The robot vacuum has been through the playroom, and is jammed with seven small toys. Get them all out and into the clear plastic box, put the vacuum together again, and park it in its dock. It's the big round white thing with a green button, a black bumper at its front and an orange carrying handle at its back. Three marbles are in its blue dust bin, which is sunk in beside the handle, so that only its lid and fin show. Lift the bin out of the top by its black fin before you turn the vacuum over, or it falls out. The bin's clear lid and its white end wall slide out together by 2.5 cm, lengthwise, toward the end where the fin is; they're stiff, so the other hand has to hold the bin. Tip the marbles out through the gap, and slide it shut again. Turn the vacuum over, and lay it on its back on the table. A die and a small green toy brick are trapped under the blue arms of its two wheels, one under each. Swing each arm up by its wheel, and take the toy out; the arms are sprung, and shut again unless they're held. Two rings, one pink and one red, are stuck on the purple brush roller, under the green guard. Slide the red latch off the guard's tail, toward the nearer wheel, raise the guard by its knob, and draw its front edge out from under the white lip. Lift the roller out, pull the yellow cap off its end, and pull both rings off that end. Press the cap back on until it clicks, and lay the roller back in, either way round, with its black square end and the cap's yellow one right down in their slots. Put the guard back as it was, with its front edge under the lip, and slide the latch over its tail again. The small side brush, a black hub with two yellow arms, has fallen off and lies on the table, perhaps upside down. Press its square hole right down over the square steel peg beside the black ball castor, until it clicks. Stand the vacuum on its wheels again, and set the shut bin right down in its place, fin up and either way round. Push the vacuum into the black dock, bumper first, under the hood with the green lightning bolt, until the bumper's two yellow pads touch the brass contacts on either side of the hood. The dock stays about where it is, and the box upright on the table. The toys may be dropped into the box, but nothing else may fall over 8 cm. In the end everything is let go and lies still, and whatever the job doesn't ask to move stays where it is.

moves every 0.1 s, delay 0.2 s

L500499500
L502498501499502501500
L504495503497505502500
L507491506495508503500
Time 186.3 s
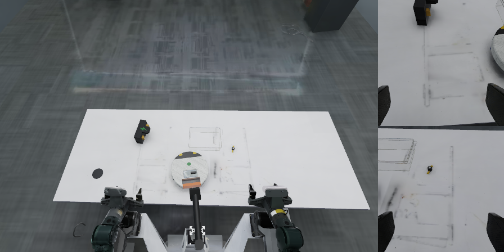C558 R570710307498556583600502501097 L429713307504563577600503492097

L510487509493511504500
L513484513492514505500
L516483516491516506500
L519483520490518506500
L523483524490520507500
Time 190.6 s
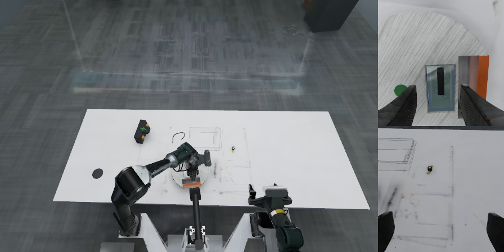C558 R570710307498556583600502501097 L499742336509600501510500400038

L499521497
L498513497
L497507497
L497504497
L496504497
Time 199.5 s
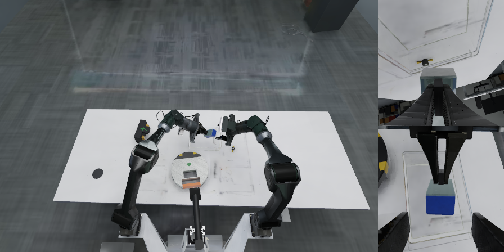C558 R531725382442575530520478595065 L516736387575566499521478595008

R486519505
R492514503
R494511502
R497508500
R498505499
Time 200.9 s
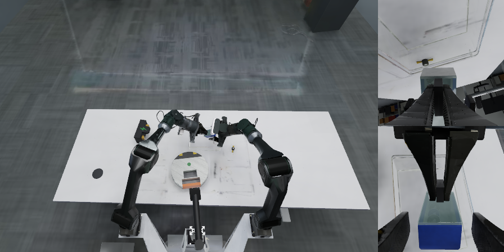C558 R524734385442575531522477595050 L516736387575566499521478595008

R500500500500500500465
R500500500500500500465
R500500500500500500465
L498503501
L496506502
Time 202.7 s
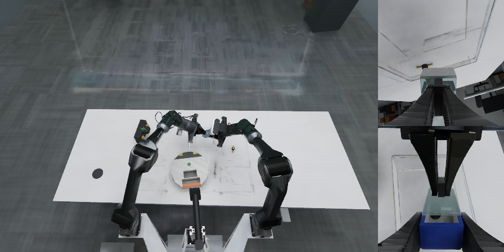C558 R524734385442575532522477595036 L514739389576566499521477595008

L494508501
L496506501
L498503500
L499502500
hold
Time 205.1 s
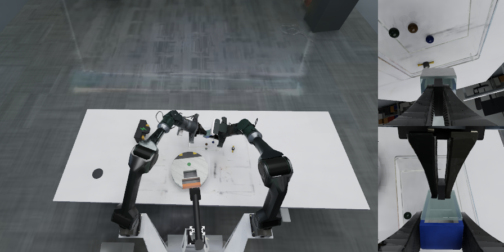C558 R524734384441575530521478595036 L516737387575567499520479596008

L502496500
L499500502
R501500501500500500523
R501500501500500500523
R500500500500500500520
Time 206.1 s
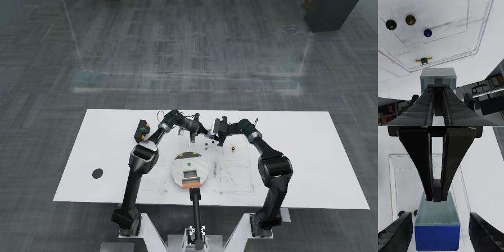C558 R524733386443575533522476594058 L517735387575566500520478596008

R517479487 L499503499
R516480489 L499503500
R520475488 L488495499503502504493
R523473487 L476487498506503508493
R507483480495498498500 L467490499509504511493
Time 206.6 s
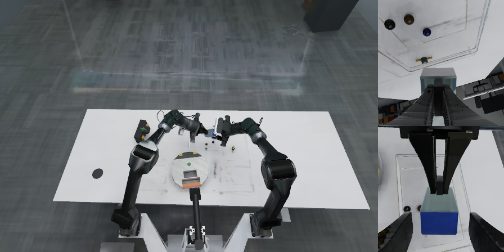C558 R528728383442575532521476595058 L517735387575566499521477595008

R489497474492496496500 L462496500511504513493
R473508471490494495500 L461505500511504514493
R476507478493494496500 L470508500508503511493
R476507477493494496493 L470509499507504511493
R475509475492494494493 L467508499508504511493
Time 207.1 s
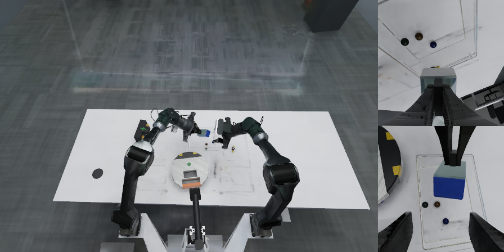C558 R525726374443580522515484598058 L505733386566575502531470590008

R472513471490494493500 L462509498510505513493
R479510478493496494500 L470506500508503510493
R481510476493496494500 L470506500508503510493
R480511473493496492500 L467507498508504511493
R476513468492495490500 L462508496509506513493
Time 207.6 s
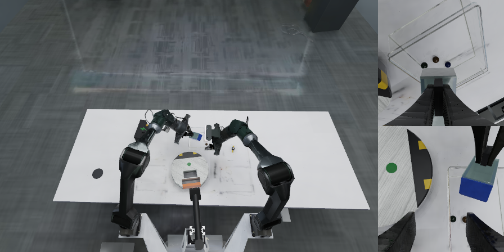C558 R515729365448585510507493599052 L495735384557582505541467585008

R482510476494496493500 L469506498507504511493
R484510475495496492491 L469506498506505511493
R484510472495496490491 L467507495506506511493
R480512466495495488500 L461508493507507513493
R485509474496496491500 L469506496506505510493
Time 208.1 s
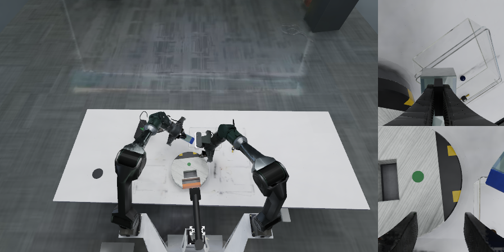C558 R507733355458591499500501600043 L484738382547588507552466578008

R487510473497497490495 L469505496506506511493
R487510470498497488495 L467506493506507512493
R484511464498496486500 L462507490507508513493
R489508474498497489500 L470506494505506510493
R490508473500498489495 L469506494505507511493
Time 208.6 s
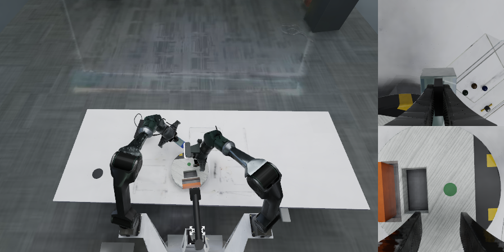C558 R499737342473596492494506600039 L473740379536593508564469570008

R490508470502498487495 L466506491505508512493
R488509466504497486500 L463507488505510513493
R488508463506497485494 L459508486505511514493
R488507462508497486494 L458508485504512515493
R490506467509498487500 L462507487504511513493
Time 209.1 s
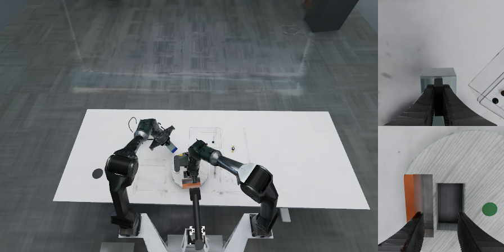C558 R493740329490599493490506599031 L461742374525596509576475561008

R495504480506499492500 L461507485503512514493
R499502493503500496500 L458508482503514515493
L465507485502512512493
R501500502 L464509484501513513493
R501500502 L462510482501514514493
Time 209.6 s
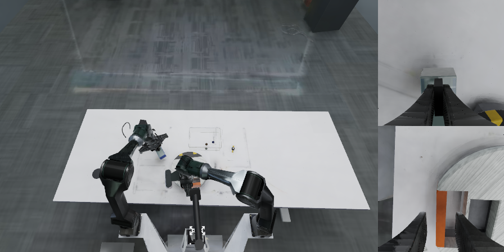C558 R490742320500600499488501599028 L447745367511599508588487546008

R502501502 L468509484501512512493
R502501501 L474519488501510509493
R501500501 L480529492501508507493
L486529496501505505493
L490526498500503504493
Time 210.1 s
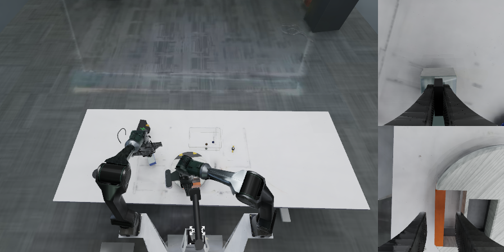C558 R490742320501600500488500599028 L438750362501600507594496533008

L493516500500501503493
L494510500
L495506499500501502519
L495505499500501502519
L495505498500501502515
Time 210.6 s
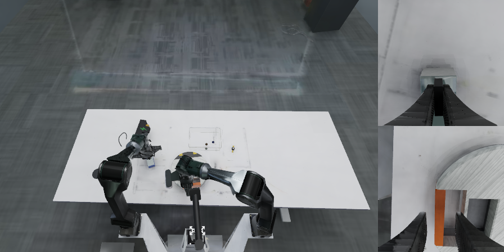C558 R490742320501600500488500599028 L437755362500600507595498531011

L495505498
L496505498
L497504499
L498502499
L499490499
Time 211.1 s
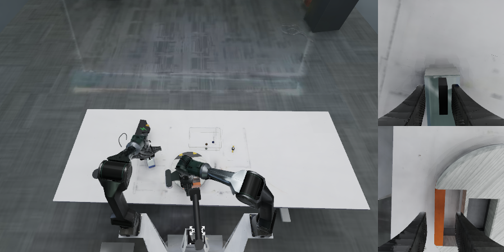C558 R490742320501600500488500599028 L436756361498600508595500530026

L500482498
L500476497
L500478499
L500479501
L500481502
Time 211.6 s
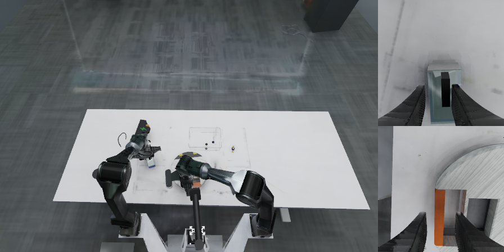C558 R490742320501600500488500599028 L435753360498600507595500530026

L501481502
L501482502
L501482502
L501483502
L500483502
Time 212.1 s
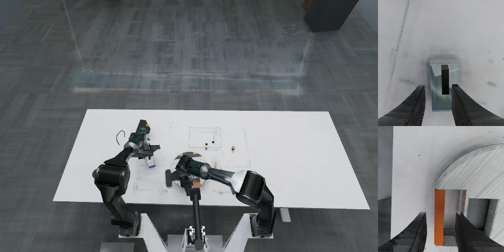C558 R490742320501600500488500599028 L435749360498600507595500530026

L500485502
L500488502
L501490503
L501491503
L501491503
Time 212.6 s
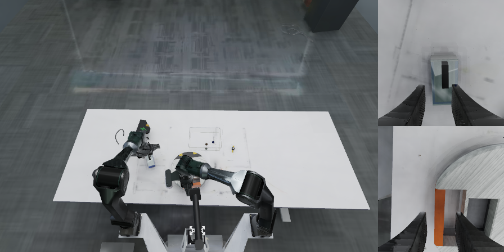C558 R490742320501600500488500599028 L435746360498600507595500530026

L501492503
L501493502
L500496501
hold
hold
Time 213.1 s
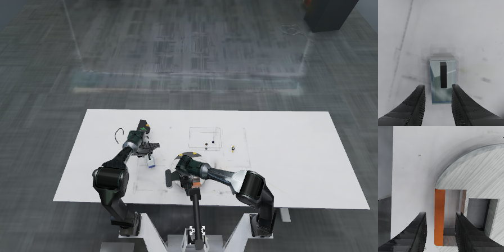C558 R490742320501600500488500599028 L436744360498600508595500530026

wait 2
R500512499500501500500
R500521499500502499500
R501525499
R500525500
R499521500
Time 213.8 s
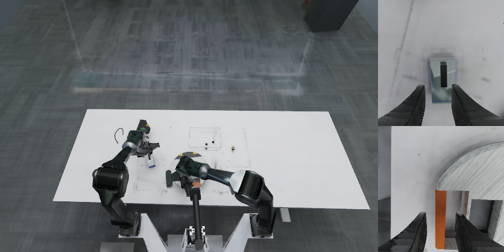C558 R491746320503600499490501599028 L435744360498600508595500530026

R499517500
R499515500
R499513500
R499509500
R500508500
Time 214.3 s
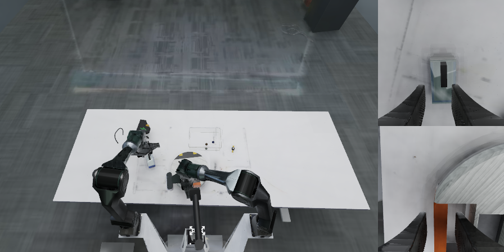C558 R491753320503600499490501600028 L435744360498600508595500530026

R500509501
R500511501501501501500
R500509501
R500506500
R500504500
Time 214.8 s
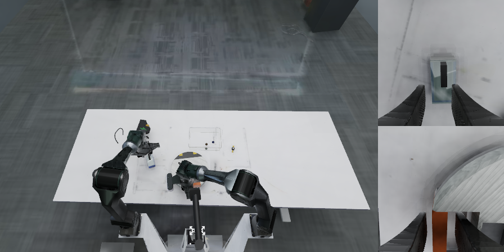C558 R491755320503600500491501600028 L435744360498600508595500530026

R500503500
R500502500
R500502500
hold
hold
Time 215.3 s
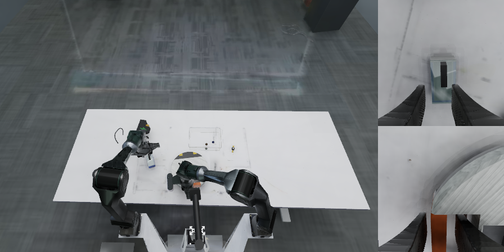C558 R491756320502600500491500600028 L435744360498600508595500530026

hold
hold
hold
R501500499500500500472
R501500500500500500472
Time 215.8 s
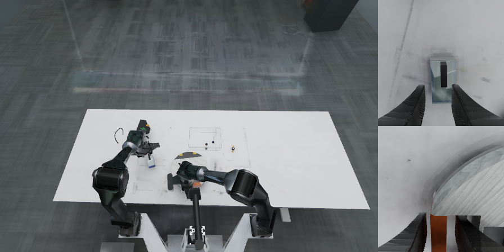C558 R491756320502600500491500600028 L435744360498600508595500530026

R500500500500500500486
R500500499500500500488
R501500499500500500488
R501500500500500500488
R501500500
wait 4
R501489499 L498499508505505503500
R501479499 L496498515511511506500
R500471509504501505490 L494497520514515508500
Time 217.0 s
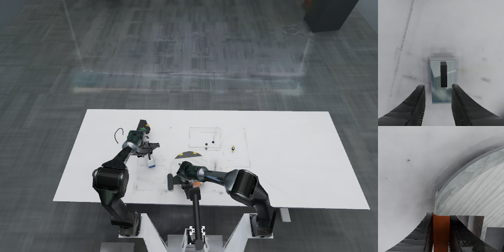C558 R491756320502600500491500600013 L435744361498600508595500530026

R498463520509501510490 L494497522516518510500
R495462532515502516490 L497497521515519510500
R492464541519502520490 L500496520515519509500
R492467543521501522490 L503494519515520509500
R492467543521500522490 L505493518515520508500
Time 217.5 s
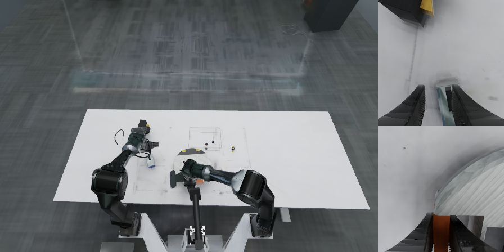C558 R494750325495600508494491599013 L432742369491595530599506511026

R491465540521499523490 L509492517515521508500
R490462539522498523490 L511492517515521508500
R490459535522497524490 L515491515514521508500
R489456533522496524490 L517490514514521507500
R489454528522494525490 L520489511513522506500
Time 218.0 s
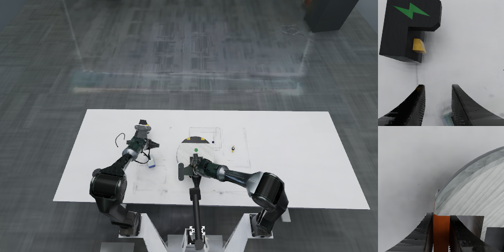C558 R497744337475592531500469595013 L434738377492586551598516488026

R489452525522493525490 L522489510513522506500
R489450519522492525490 L525489507513523506500
R489448514522491525490 L527490506513523505500
R489446507522489526490 L529490503513523505500
R489445501521487526490 L531490501512523504500
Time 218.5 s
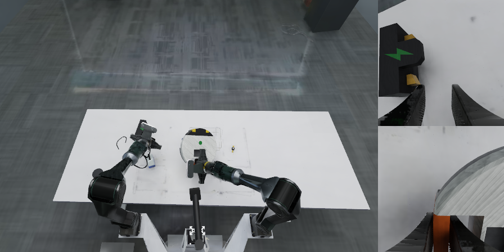C558 R500737343453575546506450587013 L441733381503575567590527465026

R490445493520486526490 L533489497512524504500
R490446487520485526490 L534489495512524504500
R491447478519484526490 L536490491511524503500
R493447473518483527490 L537491489511524502500
R495449467516483526490 L538492486510524502500
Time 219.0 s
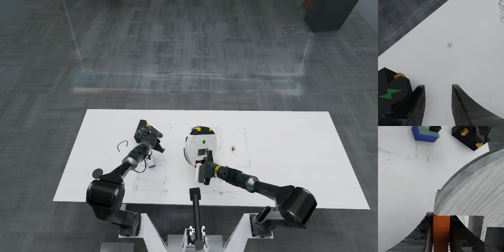C558 R502728339431553550510439579013 L452728381520563575575539446026

R496451463514482526490 L537492484510524502500
R494456471512486521490 L529495486507518501500
R496459470510486520490 L527496485506517501500
R498462467509487520490 L527496483506517500500
R499464467508487520490 L527497482505516500500
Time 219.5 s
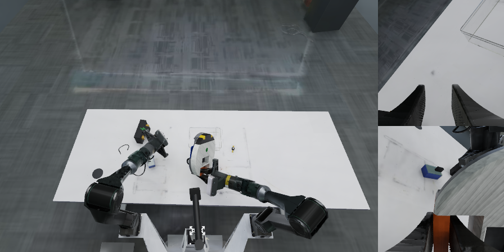C558 R503722325414532540511436576013 L463724376539555574558548434026

R496466478509490516490 L531496477506519500500
R494467491509494513490 L533495473507522500500
R493468500509497510490 L536495467508524499500
R494470502509498509490 L537495464508525499500
R494471503509498509490 L536495460507526498500
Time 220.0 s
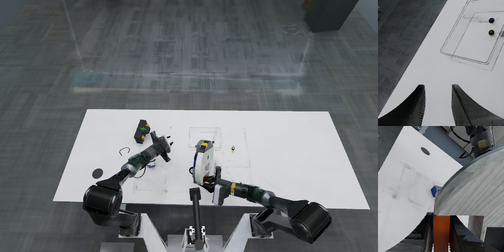C558 R504720316408523532510437577013 L473721369556548567541555427026

R494472503509498508490 L535495458506526498500
R494475503508498507490 L525498468504518498500
R495481502506499505490 L523499466503518498500
R497489501503499503490 L523498463504519497500
R499496501 L520499467503516497500
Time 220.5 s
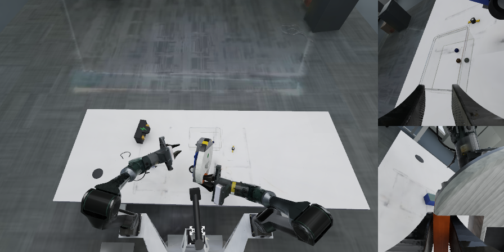C558 R503714317406516531513433573013 L483719356574541553521561424026

L520498463503518497500
L520498459503519497500
L517498464502517497500
L516499461501518497500
L514498461501517497500
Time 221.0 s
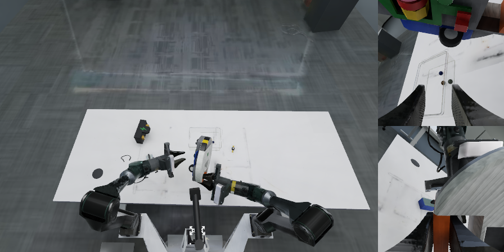C558 R503713317406514531514432572013 L489717344585536538505565425026

L513499461501517496500
L510500471500512497500
L508500474500510497500
L507500476499509498500
L507500476499509498500
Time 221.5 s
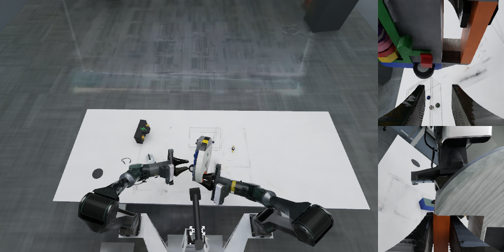C558 R503713317406514531514432572013 L492716333591533524495568427026

L506500478499509498500
L505500480499508498500
L505501481499507498500
L505501482499507498500
L505501482498507498500
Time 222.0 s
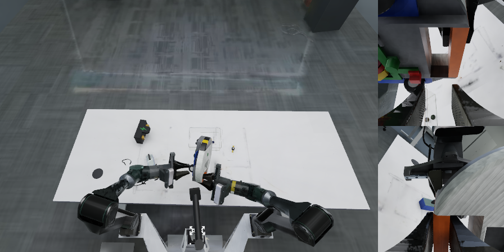C558 R503713317406514531514432572013 L494715328594531516490569428026

L504501483498506498500
L503501486498505499500
L503502489498503499500
L502501490498503499500
L502501491498502499500
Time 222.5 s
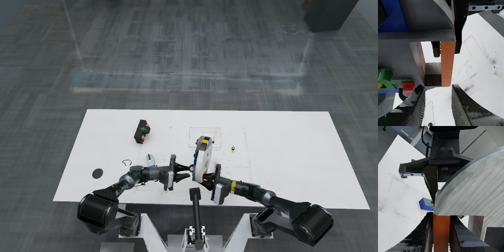C558 R503713317406514531514432572013 L494715325594530512487569429026

L502502492498502499500
L502502492498502499500
L502501494
L501501497
hold
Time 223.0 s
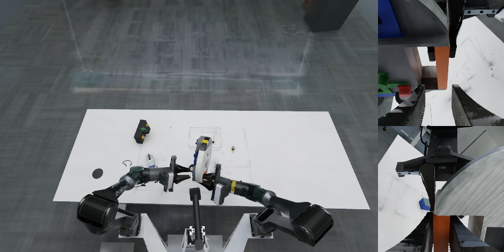C558 R503713317406514531514432572013 L495715323595530510486569429026

hold
hold
hold
L510505503499500499500
L518508504498499498500
L520509506
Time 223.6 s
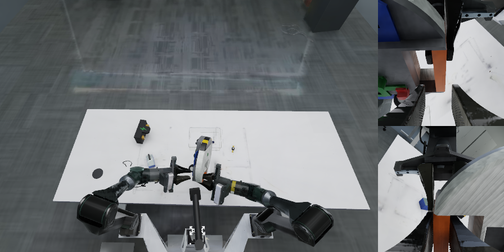C558 R503713317406514531514432572013 L496716322595530509486568428026

L518507509
L516505509
L514503509
L512502509
L510502509
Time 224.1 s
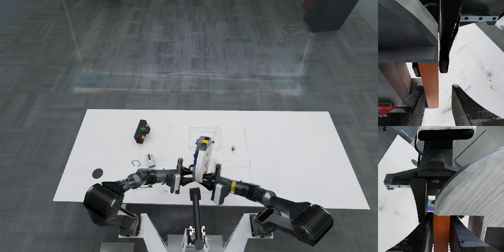C558 R503713317406514531514432572013 L503719322596528508486567427026

L507501508
L507501508
L508501508
L509501508
L506500507
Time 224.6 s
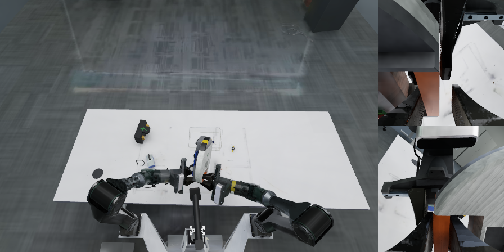C558 R503713317406514531514432572013 L506720322596528508487567427026

L503499507
L502499506
L501499506
L501499506
L501499506
L501499505
L501499504
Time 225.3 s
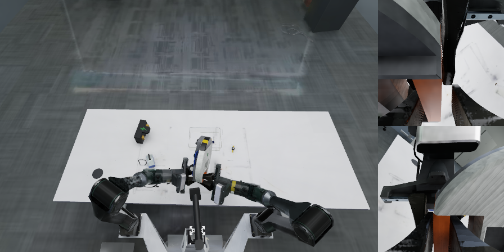C558 R503713317406514531514432572013 L507720323595528509487567427026

hold
hold
L500500500499500499474
L500500499499500499474
L500500500500500499487
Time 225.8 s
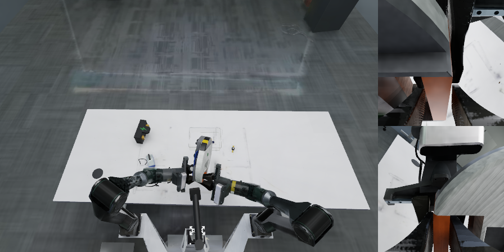C558 R503713317406514531514432572013 L508720324595529510487568427013

L500499499500500499488
L500499499500500499488
hold
hold
hold
